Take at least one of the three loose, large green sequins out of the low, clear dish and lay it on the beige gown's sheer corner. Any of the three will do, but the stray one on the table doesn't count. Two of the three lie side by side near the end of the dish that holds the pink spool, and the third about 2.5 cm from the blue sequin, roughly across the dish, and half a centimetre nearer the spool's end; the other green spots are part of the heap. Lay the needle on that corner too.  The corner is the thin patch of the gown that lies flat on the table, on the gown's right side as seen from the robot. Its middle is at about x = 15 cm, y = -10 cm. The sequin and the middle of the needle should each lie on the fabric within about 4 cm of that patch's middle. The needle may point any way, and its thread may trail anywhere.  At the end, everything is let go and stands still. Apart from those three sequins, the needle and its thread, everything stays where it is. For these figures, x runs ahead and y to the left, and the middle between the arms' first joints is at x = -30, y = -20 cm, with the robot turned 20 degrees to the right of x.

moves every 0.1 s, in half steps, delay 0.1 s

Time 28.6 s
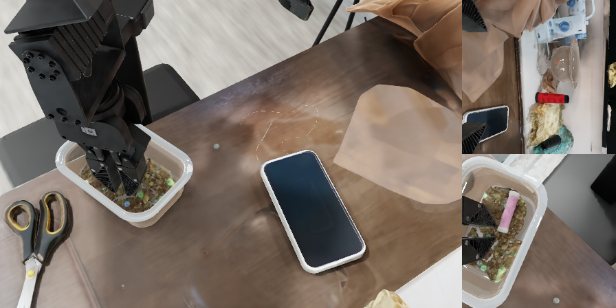C555 R466632331500600501596500473015e423508293 L539599368536530412408499462108e479543493

R500508500
R501508501
R500500500
hold
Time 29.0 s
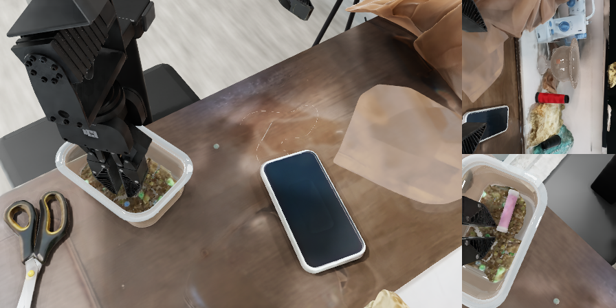C555 R467633331500600501596500473015e423508293 L539599368536530412408499462108e479543493

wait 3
R500500500500500500485
R500500500500500500485
R499500501500500500491
R499500501500500500495
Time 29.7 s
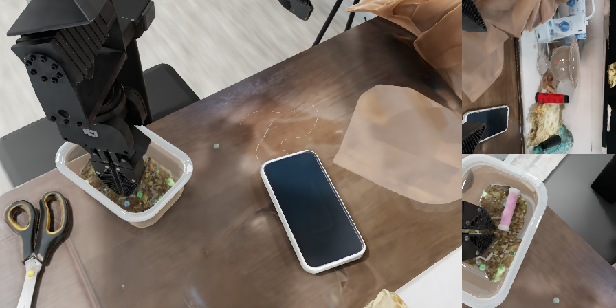C555 R467633331500600501596500473007e423508293 L539599368536530412408499462108e479543493

R499500501500500500495
R500500500500500500495
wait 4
R500490500
R500480500
R504452498
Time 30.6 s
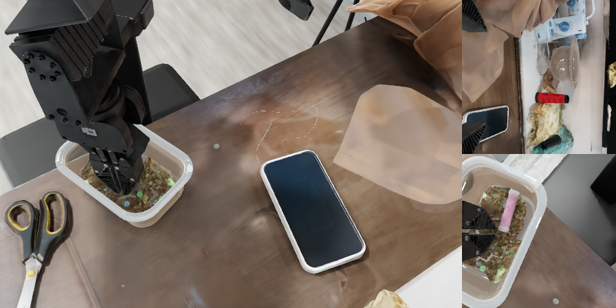C555 R466632331500600501596500473007e423507293 L539599368536530412408499462108e479543493

R507430498
R547432501500502497495
R580444504500504497495
R603462508505518488495
